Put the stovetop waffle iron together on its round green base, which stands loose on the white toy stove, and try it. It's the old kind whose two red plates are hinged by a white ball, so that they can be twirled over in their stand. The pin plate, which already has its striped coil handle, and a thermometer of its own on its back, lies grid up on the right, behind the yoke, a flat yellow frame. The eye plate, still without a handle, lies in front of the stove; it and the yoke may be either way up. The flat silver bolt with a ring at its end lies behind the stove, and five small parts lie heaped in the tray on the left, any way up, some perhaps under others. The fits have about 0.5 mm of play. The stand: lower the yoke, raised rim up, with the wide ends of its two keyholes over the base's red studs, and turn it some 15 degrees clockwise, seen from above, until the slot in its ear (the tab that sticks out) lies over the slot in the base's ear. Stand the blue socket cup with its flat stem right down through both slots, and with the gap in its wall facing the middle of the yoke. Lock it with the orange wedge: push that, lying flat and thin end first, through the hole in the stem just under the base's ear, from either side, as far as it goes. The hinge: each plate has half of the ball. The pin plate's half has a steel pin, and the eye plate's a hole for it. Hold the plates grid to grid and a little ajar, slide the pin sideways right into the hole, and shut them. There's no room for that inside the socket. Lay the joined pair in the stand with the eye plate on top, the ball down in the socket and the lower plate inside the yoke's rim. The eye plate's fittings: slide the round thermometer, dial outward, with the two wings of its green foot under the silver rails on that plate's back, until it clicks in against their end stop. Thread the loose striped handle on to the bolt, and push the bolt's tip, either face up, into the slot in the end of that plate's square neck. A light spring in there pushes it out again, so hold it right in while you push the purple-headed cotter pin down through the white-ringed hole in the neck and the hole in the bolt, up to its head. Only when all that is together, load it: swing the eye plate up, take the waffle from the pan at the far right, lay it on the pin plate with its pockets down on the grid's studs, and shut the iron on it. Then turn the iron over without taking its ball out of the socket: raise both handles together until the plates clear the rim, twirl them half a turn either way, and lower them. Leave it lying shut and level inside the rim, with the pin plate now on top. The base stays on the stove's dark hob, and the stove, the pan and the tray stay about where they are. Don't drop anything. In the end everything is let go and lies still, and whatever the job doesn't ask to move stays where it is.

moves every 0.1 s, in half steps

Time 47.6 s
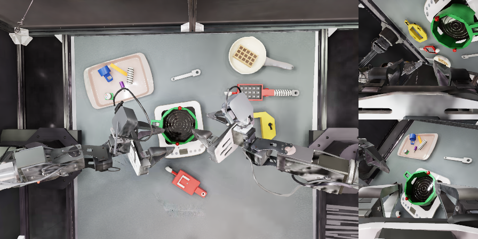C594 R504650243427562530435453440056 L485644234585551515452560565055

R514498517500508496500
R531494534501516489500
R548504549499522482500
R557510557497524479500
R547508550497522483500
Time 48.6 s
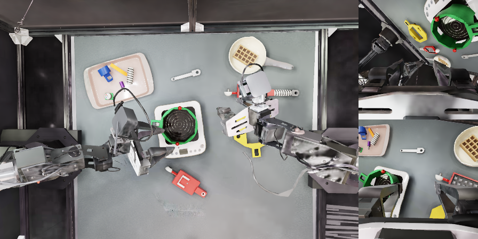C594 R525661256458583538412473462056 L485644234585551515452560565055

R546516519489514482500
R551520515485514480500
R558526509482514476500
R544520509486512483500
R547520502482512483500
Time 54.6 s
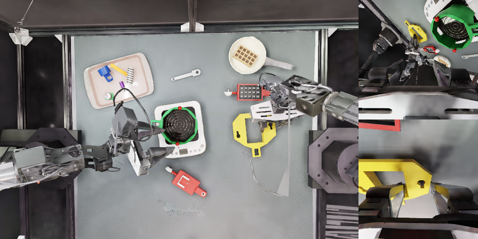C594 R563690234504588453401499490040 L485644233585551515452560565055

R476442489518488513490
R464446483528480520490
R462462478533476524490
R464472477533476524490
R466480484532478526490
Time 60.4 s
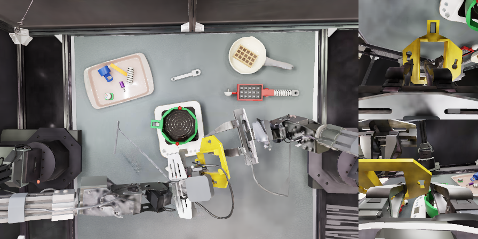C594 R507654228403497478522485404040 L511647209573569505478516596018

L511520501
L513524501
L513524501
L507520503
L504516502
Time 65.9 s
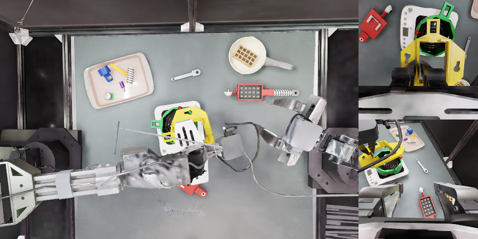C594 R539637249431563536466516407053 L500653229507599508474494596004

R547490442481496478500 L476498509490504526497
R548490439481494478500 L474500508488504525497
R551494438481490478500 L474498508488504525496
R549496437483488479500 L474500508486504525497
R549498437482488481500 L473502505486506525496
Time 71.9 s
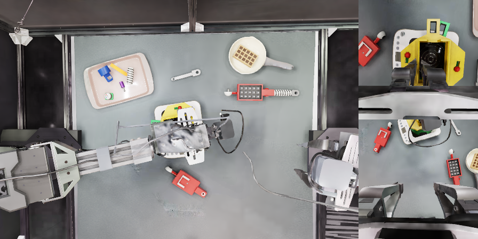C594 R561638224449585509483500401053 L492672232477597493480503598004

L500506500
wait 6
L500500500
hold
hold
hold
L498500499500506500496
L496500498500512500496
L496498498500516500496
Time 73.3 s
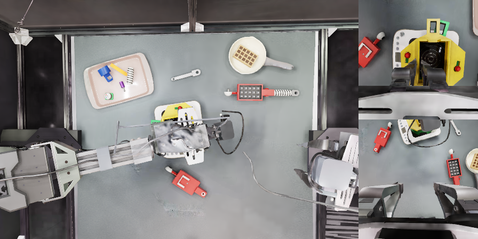C594 R561638224449585509483500401053 L492672232477597493483503598004

L495496497500520500497
L495494497502520501497
L495494497502520501497
L495492497502520501497
L494490499502520501497
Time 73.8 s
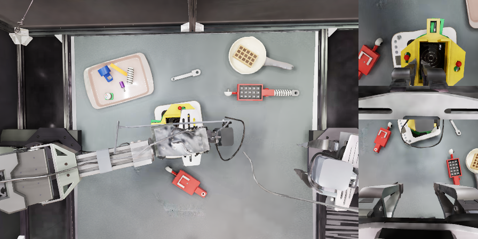C594 R561638224449585509483500401053 L491672232477597496497503600004

L492490498502520501497
L492488498502520501497
L491488500502518501497
L492488498500520500497
L496490498501514498497
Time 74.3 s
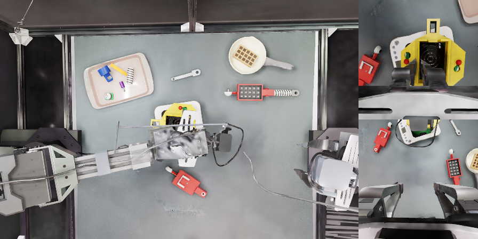C594 R561638224449585509483500401053 L490672232475597499509504600004

L499488497501508498497
L499488497
L499488497
L500500500500500500497
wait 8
L500500500500500500514
L500500500500500500514
L500500500500500500510
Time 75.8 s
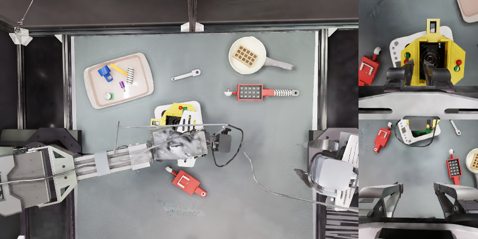C594 R561638224449585509483500401053 L490672232475597499510504599016

hold
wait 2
L499478502
L499454502
L492442527498506495509
L485436551496514489509
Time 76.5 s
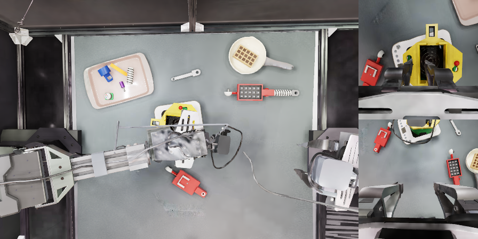C594 R561638224449585509483500401053 L488668233474597499515505599022

L483444560495512487505
L470462570496512489506
L462474573493516490505
L458478576494518489500
L454482576496518489505
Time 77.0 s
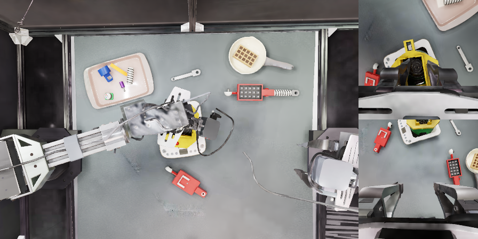C594 R561638224449585509483500401053 L481662247480598497530509595030

L448486575496518489505
L450488570496520489500
L446492570496520489500
L442494568498520490500
L442496564499520488500
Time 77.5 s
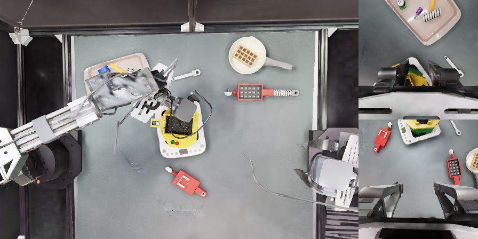C594 R561638224449585509483500401053 L470661261486599496548510587034

L437498559501520489508
L434500558500520491508
L433504555500520491500
L431506550500520491505
L430508547502520492500
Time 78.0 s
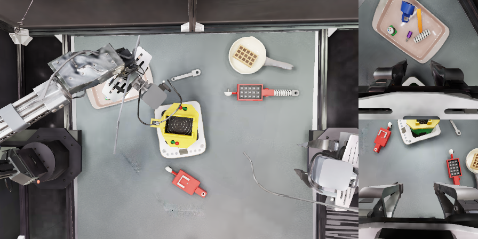C594 R561638224449585509483500401053 L456662273492600497564507577044

L429510544502520492500
L426514541501522494500
L421516538503522495500
L423518533503520495500
L423522528503520495500
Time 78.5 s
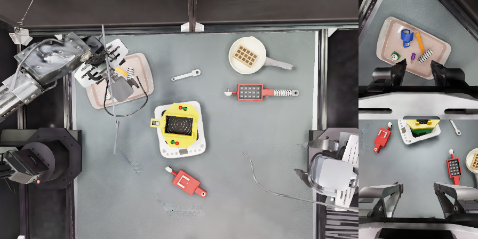C594 R561638224449585509483500401053 L440666281496600500578504562045

L423528524503522495500
L424530522502520496500
L449522514501512498500
L464530506500506500500
L474538503500506500500
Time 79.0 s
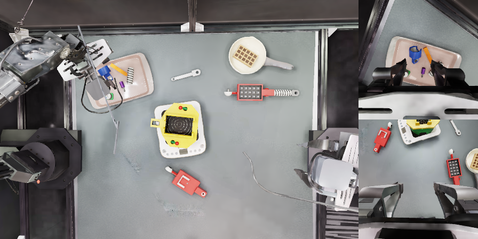C594 R561638224449585509483500401053 L428671284498600502586501551045

L474540503
L477536503497502501500
L485534500
L490534498
L492532498
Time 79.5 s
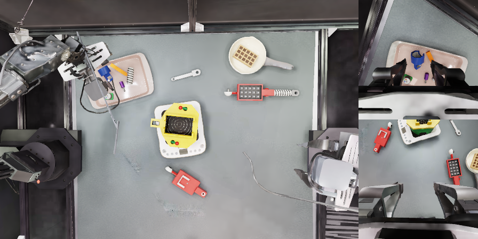C594 R561638224449585509483500401053 L426676285499600503587500548045

L494530499
L492528498
L493530497
L492528498
L492522498
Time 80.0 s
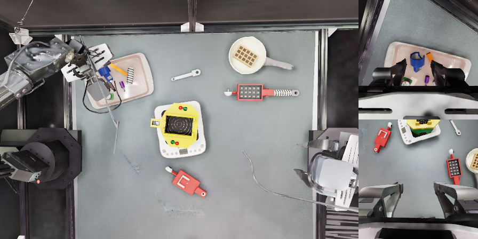C594 R561638224449585509483500401053 L426680285499600503588500548045

L492518498
L493514497
L493512497
L493510497
L492512498
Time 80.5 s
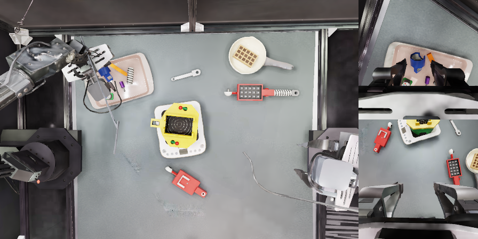C594 R561638224449585509483500401053 L426681284498600502587500549045

L495510497
L498504499
hold
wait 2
L500510500
L499522502
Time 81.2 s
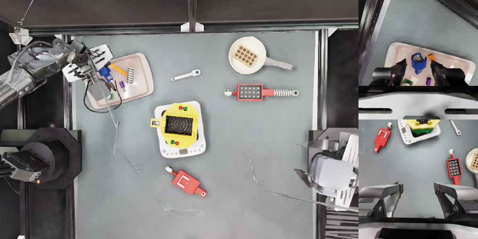C594 R561638224449585509483500401053 L425683284498600501587501549045

L499518502
L500516500
L500516500
L502518501
L502518501
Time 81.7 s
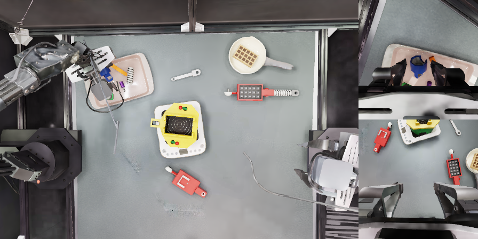C594 R561638224449585509483500401053 L425687285498600501587501549045

L500518500
L500518500
L502514501
L500508500
hold
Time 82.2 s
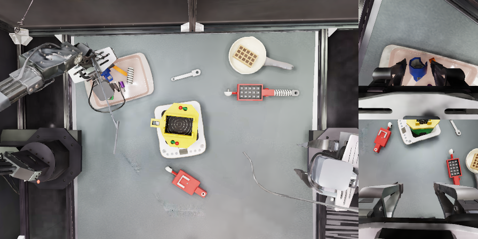C594 R561638224449585509483500401053 L425690285498600501587501549045

L498500499501500498460
L498500499500500500460
L502498501501500498466
L500498500500500500466
L500498500500500500466
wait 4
L503474499501498498490
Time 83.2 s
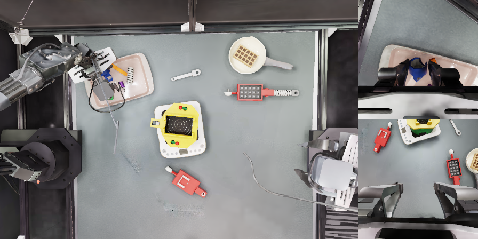C594 R561638224449585509483500401053 L425690284498600501587501549034

L503448497
L523438480503482493490
L540438466506470487490
L551452451503464484490
L554466441500464485490
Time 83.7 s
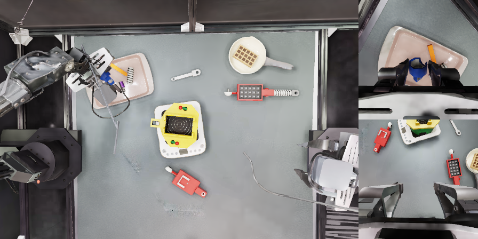C594 R561638224449585509483500401053 L430679278505600503575495566034

L547478440498462486490
L547480440499462484490
L546486440497462483490
L541490440494462484490
L537494440491462485490
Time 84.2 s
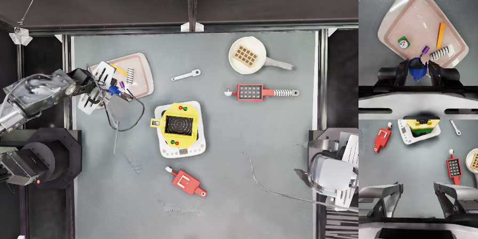C594 R561638224449585509483500401053 L439675265515599503549490586034

L536496442491462485490
L533500443491462485490
L531504442489462486490
L529508441488462488490
L527512442487462490490
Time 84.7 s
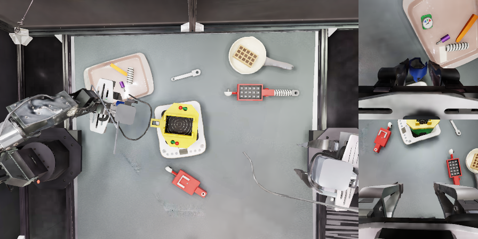C594 R561638224449585509483500401053 L444676253523597501519495598034

L523526445487462490490
L518536451488466492490
L512528468494478495490
L507534485496492498490
L503542495
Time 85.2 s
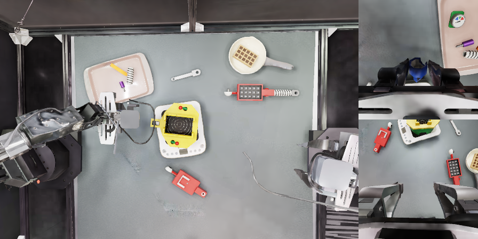C594 R561638224449585509483500401053 L447681245528596500500500600034

L502544496
L501538498
L501532498
L501526498
L501524498
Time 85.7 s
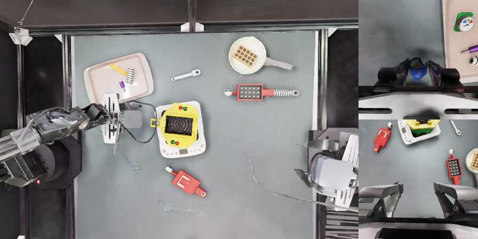C594 R561638224449585509483500401053 L447688245528596500500501600034

L500524500
L500520500
L498518499
L498518499
L500514500
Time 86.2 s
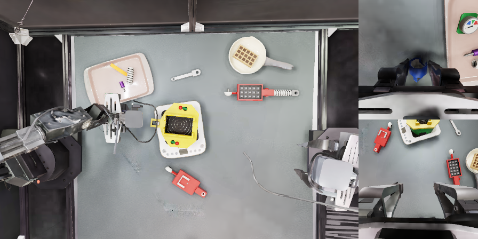C594 R561638224449585509483500401053 L447690245528596499500501600034

L498510499
L498508499
L500506500
L500506500
L498508499
L500506500
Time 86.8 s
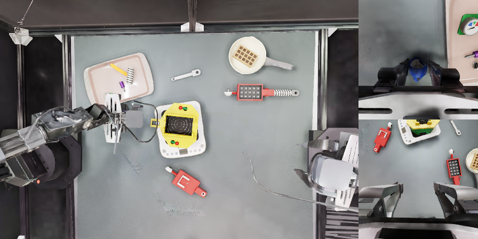C594 R561638224449585509483500401053 L447691245528596499500501600034

hold
hold
hold
L500500500500500500514
L502498501500500500513
L502498501500500500510
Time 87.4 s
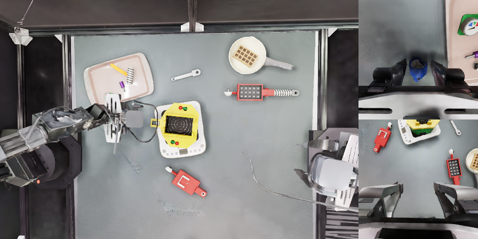C594 R561638224449585509483500401053 L447691245528596499500501600045

hold
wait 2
L498474499
L494450499
L486434525512494492500
L480432548525488489500
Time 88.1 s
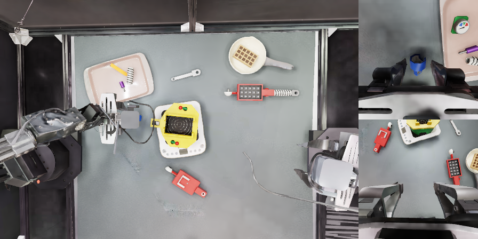C594 R561638224449585509483500401053 L445684247529596503498497600045

L474446570535484487500
L470460574536484488500
L474468576538484485500
L477470573539484483500
L484472568539488478500
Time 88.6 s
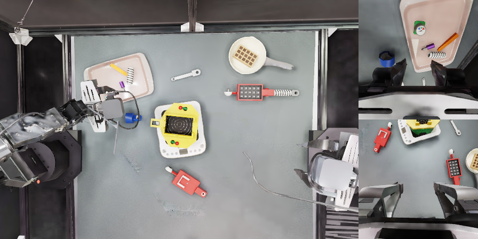C594 R561638224449585509483500401053 L440676263537587533484471594045

L491472562538494476500
L502474549533500471500
L509474537529506467500
L516484512517514464500
L520496490508520464500
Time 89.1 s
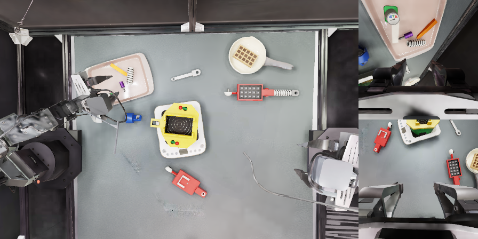C594 R561638224449585509483500401053 L442670271557567548476457587045

L524508463496528465500
L524512447488528468500
L520516437480528471500
L516520432474526475500
L510520430469524477500
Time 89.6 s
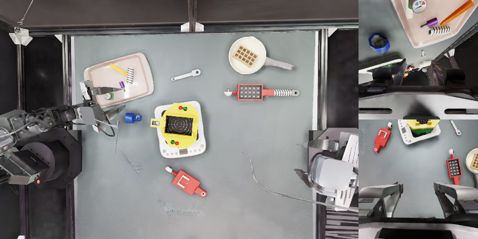C594 R561638224449585509483500401053 L447673260579555527486472595045

L507520428467524480500
L503514451477516487500
L500512458478512490500
L498514457476510489500
L496516456476510491500
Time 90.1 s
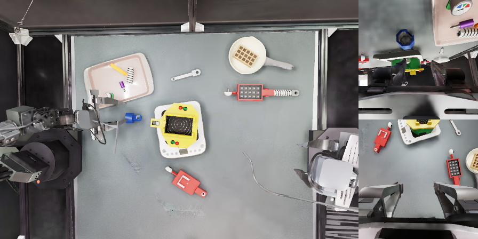C594 R561638224449585509483500401053 L448675249586550508496491599045

L496512472483506494500
L497514483488502497500
L497518488492502498500
L496520489494500499500
L496518494
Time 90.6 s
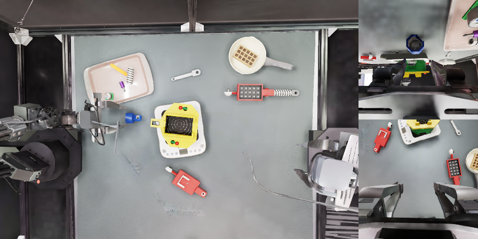C594 R561638224449585509483500401053 L448679246587549502499497600045

L496518494496500500500
L495518491494500499500
L495516491
L497510497
L497504497
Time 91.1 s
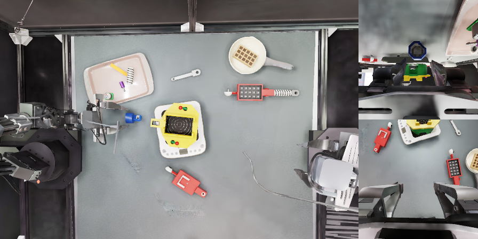C594 R561638224449585509483500401053 L448682245587549500500500600045

L497502497
L496500498
L497500497
L497500497
L497500497
L497502497
hold
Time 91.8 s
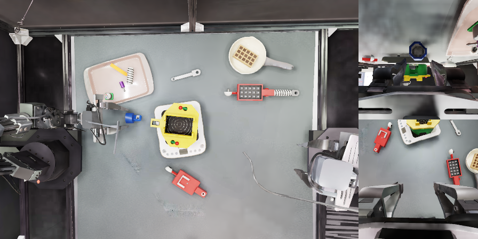C594 R561638224449585509483500401053 L448682245588548501499500600045

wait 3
L498510499497500501500
L498520499
L498516499
L499514502
L500516504
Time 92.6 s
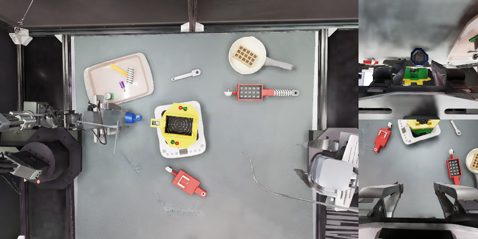C594 R561638224449585509483500401053 L447685244587549500499502600045

L500516504
L502514505
L504514506
L504514506
L506510507
